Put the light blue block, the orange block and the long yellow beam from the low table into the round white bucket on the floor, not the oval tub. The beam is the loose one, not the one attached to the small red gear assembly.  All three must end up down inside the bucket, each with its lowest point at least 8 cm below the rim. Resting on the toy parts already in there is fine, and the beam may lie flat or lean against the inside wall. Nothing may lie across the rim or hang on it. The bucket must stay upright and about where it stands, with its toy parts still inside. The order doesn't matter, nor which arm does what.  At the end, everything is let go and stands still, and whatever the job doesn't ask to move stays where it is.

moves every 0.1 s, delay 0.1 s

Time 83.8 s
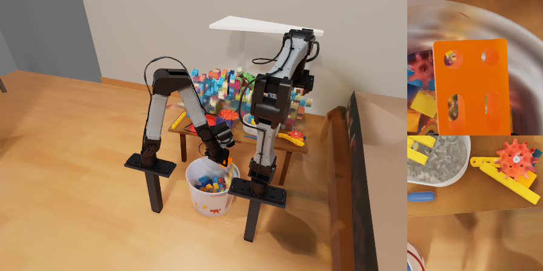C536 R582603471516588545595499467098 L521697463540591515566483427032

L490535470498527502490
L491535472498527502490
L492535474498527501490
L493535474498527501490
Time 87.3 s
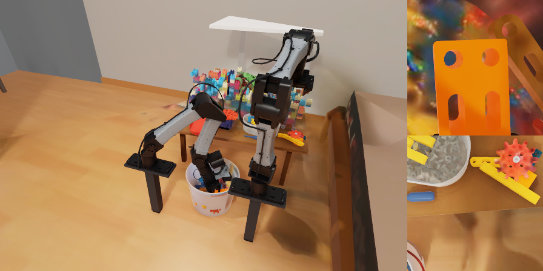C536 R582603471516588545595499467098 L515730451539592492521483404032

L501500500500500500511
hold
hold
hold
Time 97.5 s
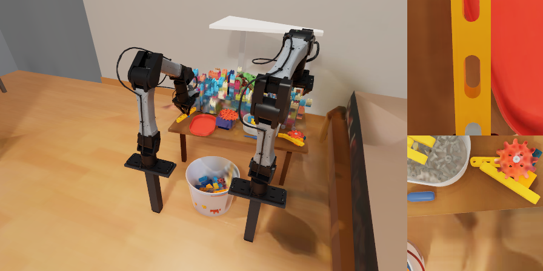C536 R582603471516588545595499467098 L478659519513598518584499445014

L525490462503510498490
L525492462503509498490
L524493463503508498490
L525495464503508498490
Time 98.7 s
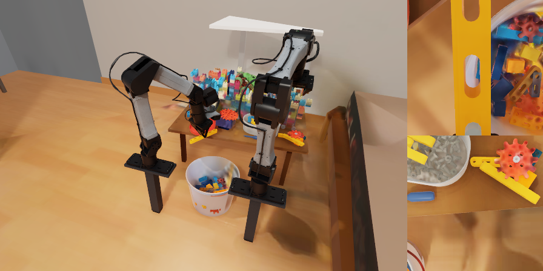C536 R582603471516588545595499467098 L499668485519597514562499422014

L514525472501509500490
L511530474500509501490
L510532475500509501490
L507533477500509501490
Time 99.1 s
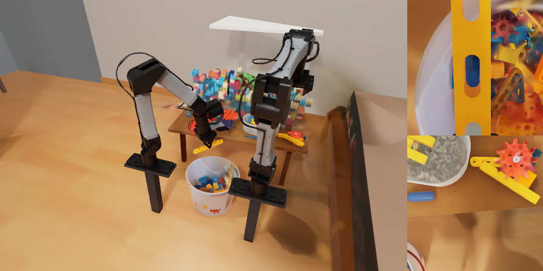C536 R582603471516588545595499467098 L504678477522597513554499416014

L506535479500510501490
L505536481500509502490
L504537481500510502490
L505537482500511501490
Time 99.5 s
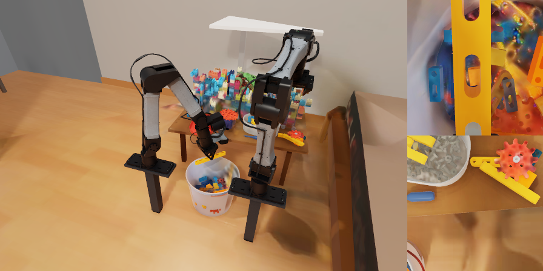C536 R582603471516588545595499467098 L507691471523597511546499411014

L504537482500512501490
L503538482500512502490
L503538482500513502490
L504538483500513502490
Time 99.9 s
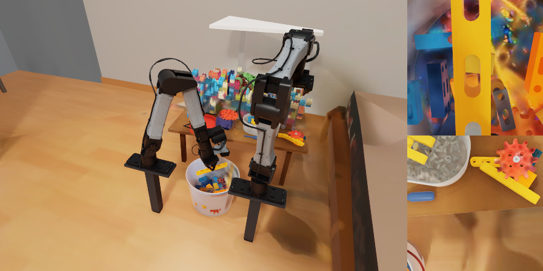C536 R582603471516588545595499467098 L509705467524597510539500408014

L503539485499513502490
L503537487499513501490
L506531490499512500490
L510523490499511499490
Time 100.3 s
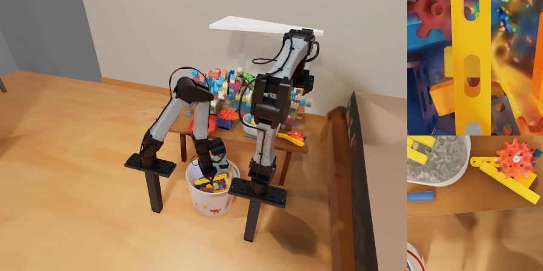C536 R582603471516588545595499467098 L507719464522597508531501405014

L513518492499509498490
L513514493499507497490
L512512494499506498490
L510510494499506498490
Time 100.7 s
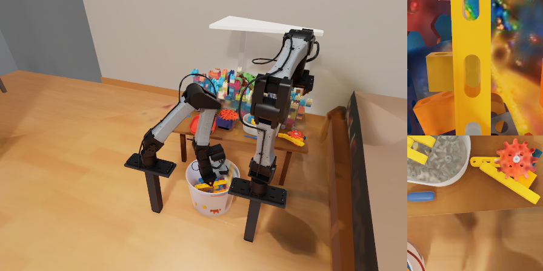C536 R582603471516588545595499467098 L507727463522597507527501404014

L511508494499505498490
L511507494499505498490
L511506494499505498490
L512506494499505498490
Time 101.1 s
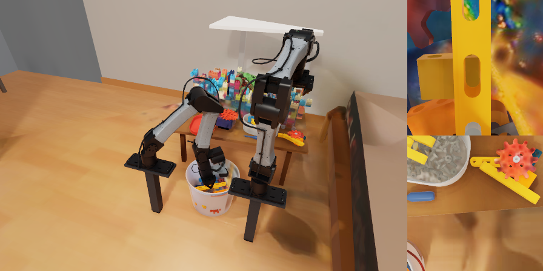C536 R582603471516588545595499467098 L507730463522597507526501403014

L511505494499505498490
L511503494499505497490
L511500494499504497490
L510499494499504498490
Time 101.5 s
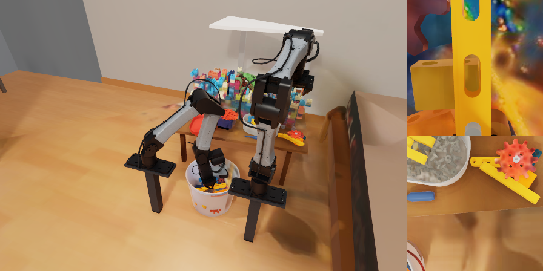C536 R582603471516588545595499467098 L507732463522597507526501403014

L509499494499504498490
L509499494499504498490
L509499494499505498490
L509499494499505499490
L508499494499504499490
L509499494499504499490
L509499494499504499490
L508499495499504499490
L508499495499504499490
L508499494499504499490
L508499495499504499490
L508499495499504499490
L508499495499504499490
L508499495499504499516
L508499495499504499516
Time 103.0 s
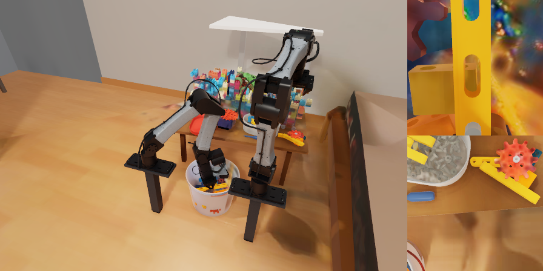C536 R582603471516588545595499467098 L508732463523597507525501403016

L507499495499504499513
L504499496499503499500
L502499497
L501499498
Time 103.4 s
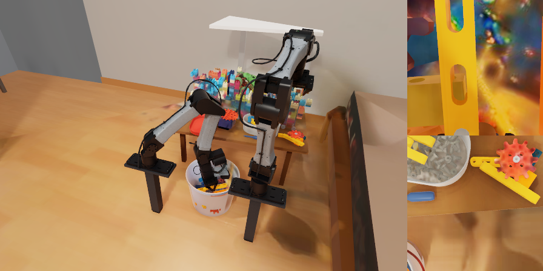C536 R582603471516588545595499467098 L509732462524597506523501403028

L501489498
L501478499
L502456503500496497500
L507438507502491493500
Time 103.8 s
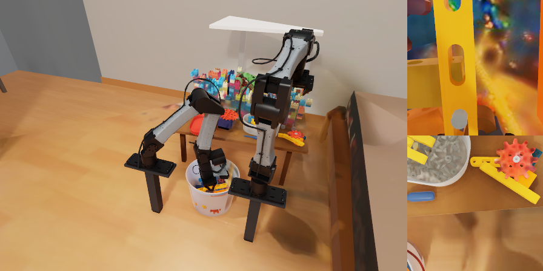C536 R582603471516588545595499467098 L507729461520598505523501403028

L504429517504484490500
L498429526505478490500
L489432534506474491500
L484435539507472491500
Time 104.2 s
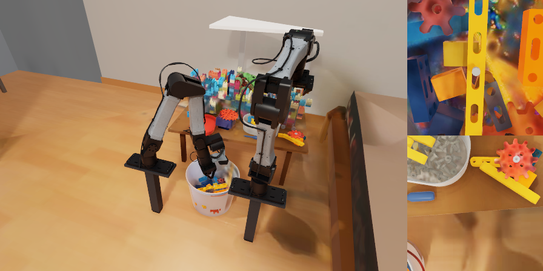C536 R582603471516588545595499467098 L505705465525596510537500407028

L483436541508472490505
L481437542508473491505
L479438543508473491500
L479438545508473491500
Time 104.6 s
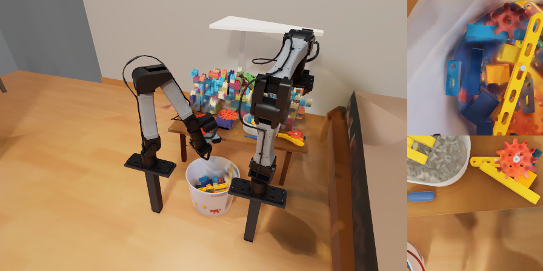C536 R582603471516588545595499467098 L497686476526594521560502420032

L483436548509473490500
L485434551510473489500
L484440550509475490505
L482446549509476491505
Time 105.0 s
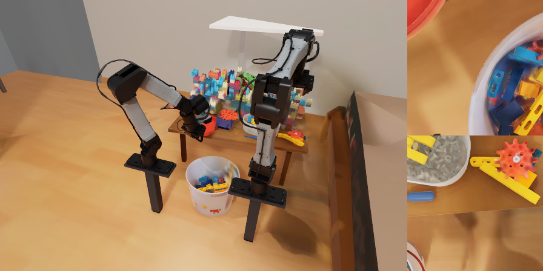C536 R582603471516588545595499467098 L490668489525591533579501438034

L482456545508479492500
L482462542508481493500
L482469542507482494500
L481473543506483494500
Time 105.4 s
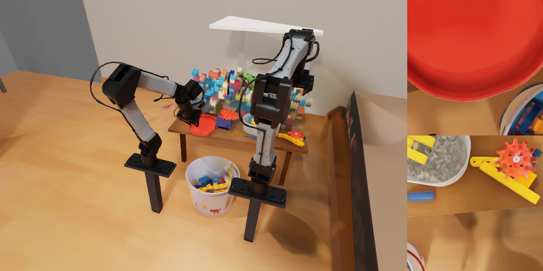C536 R582603471516588545595499467098 L485659500523588541588499453036

L481477543506484494500
L483484544505484495500
L485487545505485495500
L486489545505485495500
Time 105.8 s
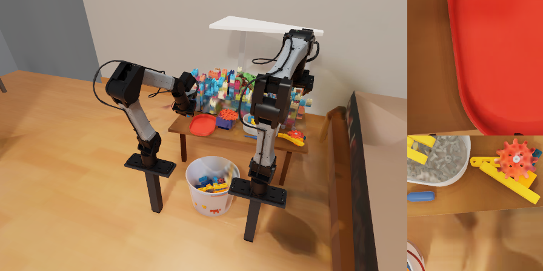C536 R582603471516588545595499467098 L479654514518585549595498469036

L488494545505485494505
L490498546505484494505
L490502545504484494500
L492506540504484494500
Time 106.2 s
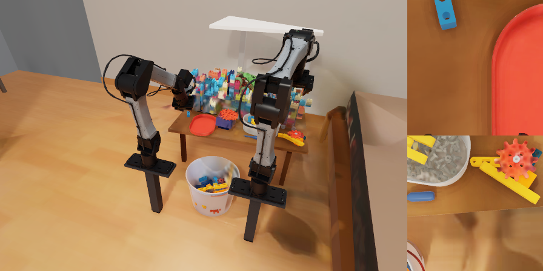C536 R582603471516588545595499467098 L476656529514583554599494484040

L494508534504485495500
L495508528504486496500
L493506525504487497500
L492502523504488497500
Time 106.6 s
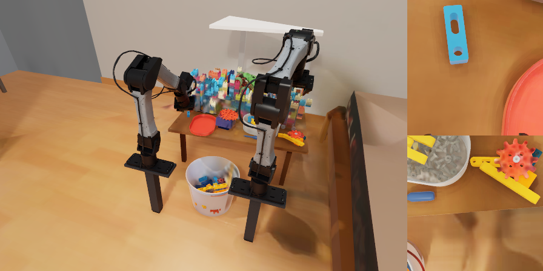C536 R582603471516588545595499467098 L476662537512582557599490494040

L492498520504489498500
L493497518504491498500
L494497517504493499500
L494498516504494499500
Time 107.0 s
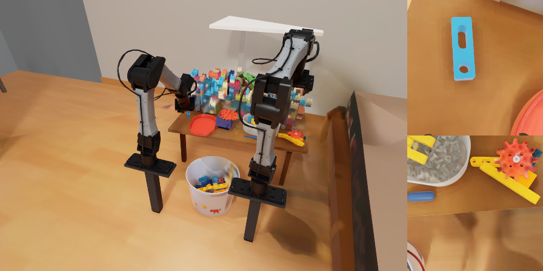C536 R582603471516588545595499467098 L476664540510581557599489498040

L493498515504494499500
L493498515503494499500
L493498514503495500500
L494496513503495500500
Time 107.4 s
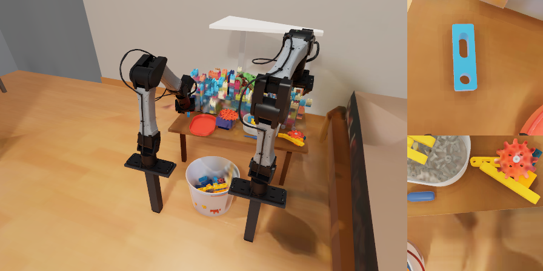C536 R582603471516588545595499467098 L476667542509581558599489500040

L494493512504495500500
L494491511504495499500
L494491511504495499500
L494491510503495500500
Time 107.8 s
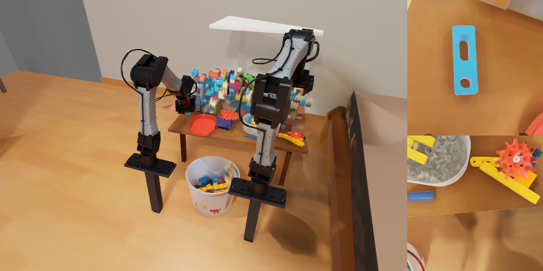C536 R582603471516588545595499467098 L476667542509581558599489500040

L494492510503496500500
L494492510503496500500
L493493508503496500500
L493493508503496500500
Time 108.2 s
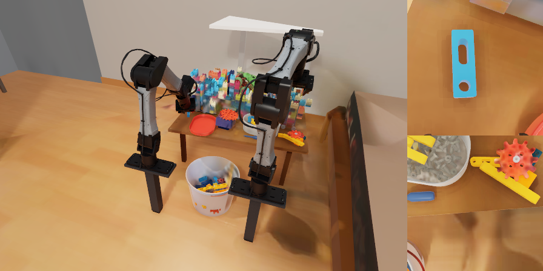C536 R582603471516588545595499467098 L476667543509581558599488500040

L493493508503496500500
L493493508503496500500
L493493508503496500500
L494493508503496500500
L497494506502497499500
L499496504
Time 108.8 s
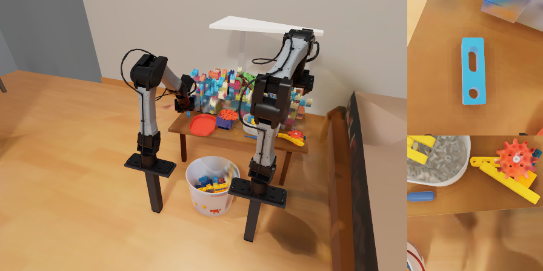C536 R582603471516588545595499467098 L475666544508580560599489502040

L499497503
L500497502
L500497502
L500497502
L500497502
L500497502
L500497502
L500498502
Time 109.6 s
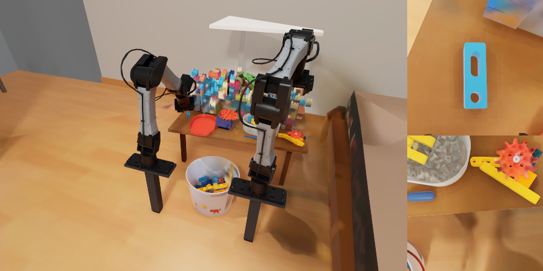C536 R582603471516588545595499467098 L474666544508580560599488503040

L500498501
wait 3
L501508507
L501516513
L501523514
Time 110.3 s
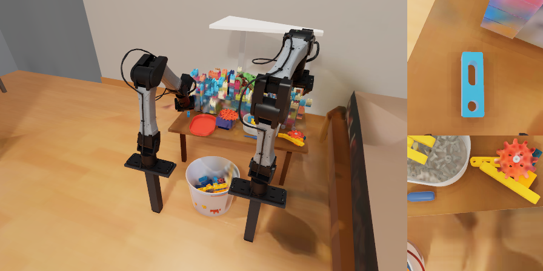C536 R582603471516588545595499467098 L475666548508578562599487504040

L500523508497501502500
L501518506
L502513507
L502513506
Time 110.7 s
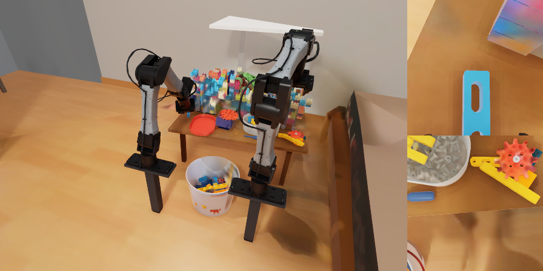C536 R582603471516588545595499467098 L475671551507579561599487505040

L502513504
L502513504
L501511504
L501511503
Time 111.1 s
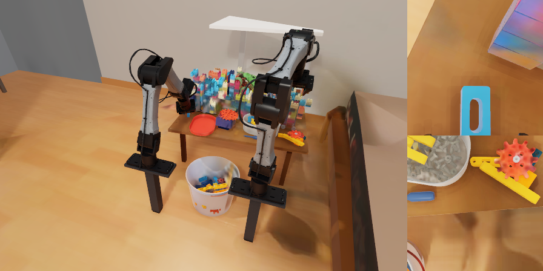C536 R582603471516588545595499467098 L475674553507579561599487506040

L501512502
L502510501499503501500
L502508499499503501500
L502506498498503501500
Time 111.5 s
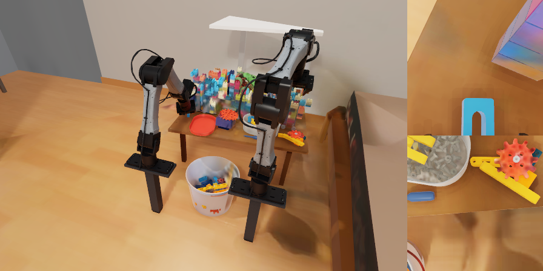C536 R582603471516588545595499467098 L475675554507578562599487506040

L501507497498503501500
L501507497498503501500
L501507496498503501500
L502507496498503501500
L502508496498503501500
L502507496498503501500
L502508496498503501500
L501508496498503501500
L502508496498503501500
L501508496497503501500
L501508495497503501500
L501508495497503501500
L502508496497503501500
L502508495497503501500
L502508496497503501500
L502508495497503501500
L502508495497503501500
L502508495497503501500
L502508495497503501500
L502508495497503501500
L502508496498503501500
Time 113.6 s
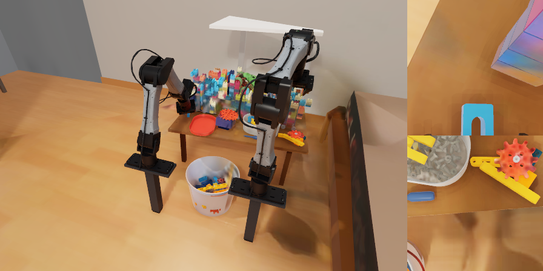C536 R582603471516588545595499467098 L475675555506578562599487506040

L502505497
L501503497
L501503498
L501502498
